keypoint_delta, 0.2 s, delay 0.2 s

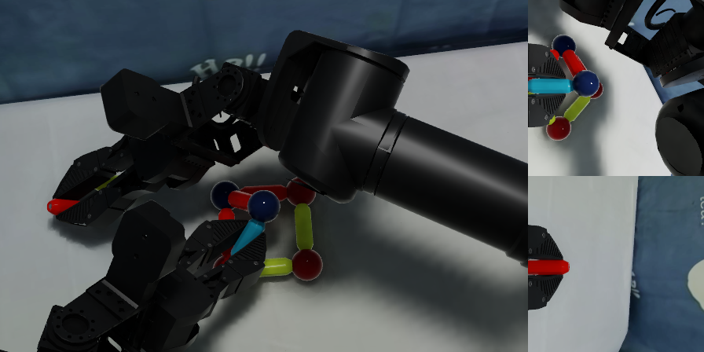R -210 729 292, -78 58 -22, -27 0 96, 18. L -19 714 246, 50 61 61, 78 -1 -63, 18. Camera 761, 0 91 41, 100 0 0

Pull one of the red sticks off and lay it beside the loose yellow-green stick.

R499500499503501490497501512 L500500500486500511514500489
